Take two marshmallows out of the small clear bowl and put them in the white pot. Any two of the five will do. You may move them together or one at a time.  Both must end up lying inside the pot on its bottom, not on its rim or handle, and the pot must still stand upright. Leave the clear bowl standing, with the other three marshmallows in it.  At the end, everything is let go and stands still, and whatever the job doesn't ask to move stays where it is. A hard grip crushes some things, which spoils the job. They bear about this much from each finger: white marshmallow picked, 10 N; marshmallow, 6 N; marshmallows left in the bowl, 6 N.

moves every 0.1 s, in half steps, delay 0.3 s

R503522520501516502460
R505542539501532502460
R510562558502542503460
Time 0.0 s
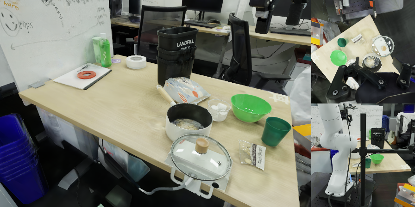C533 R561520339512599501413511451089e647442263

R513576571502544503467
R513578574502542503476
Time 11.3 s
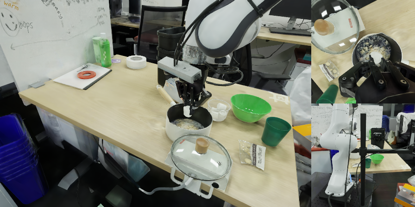C533 R534594373500600496441503580022e607459313

R488554520510504500500
R489546519510504500500
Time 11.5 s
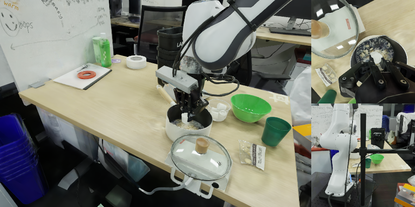C533 R534601373500600495441504581022e604462315

R491542517510502500500
R492538519510502500500
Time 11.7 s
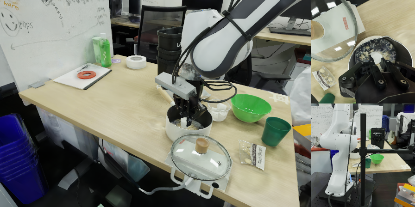C533 R533604373500600495441504581022e603464317

R492530519510502500500
R494528518510502500500
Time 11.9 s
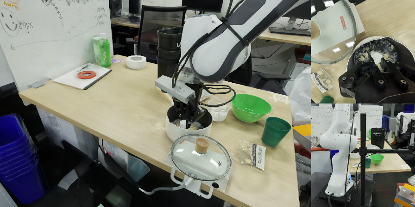C533 R533607373500600495441504581022e602465318

R492528516510502500500
R492530516510502500500
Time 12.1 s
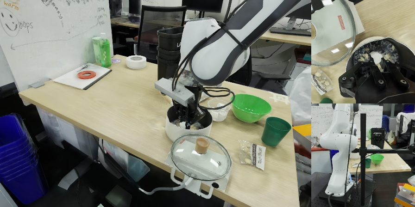C533 R533608373500600495441504581022e602466319

R492530516510502497500
R492526516510502497520
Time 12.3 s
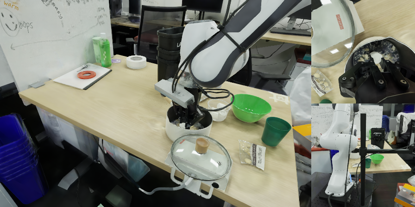C533 R533609373499600495441504581022e601467319

R492522516512502499520
R492516516510502500518
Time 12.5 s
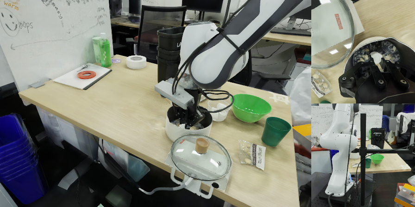C533 R533611373499600495441504581022e601468319

R494512515510502500509
R494512515510502500500
